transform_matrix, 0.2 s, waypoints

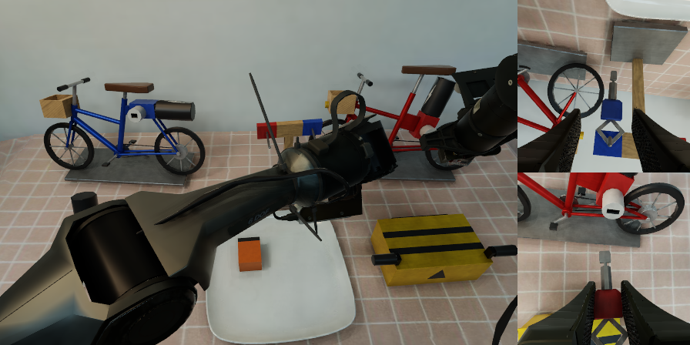R 427 -301 157, 43 -11 -90, 2 -99 13, 23. L 433 -86 142, 70 -1 -71, -8 99 -9, 47. Camera 15 16 541, 70 1 -72, 0 -100 -2
right matrix: 0.904 0.024 0.427 0.427 0.078 -0.991 -0.108 -0.301 0.420 0.131 -0.898 0.157; gripper: 0.023
left matrix: -0.709 -0.081 0.701 0.433 -0.122 0.993 -0.009 -0.086 -0.695 -0.092 -0.713 0.142; gripper: 0.047

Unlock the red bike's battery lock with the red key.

right matrix: 0.902 -0.083 0.424 0.443 -0.045 -0.994 -0.097 -0.312 0.429 0.068 -0.901 0.151; gripper: 0.000
left matrix: -0.705 -0.080 0.705 0.437 -0.122 0.992 -0.009 -0.085 -0.699 -0.092 -0.709 0.144; gripper: 0.046
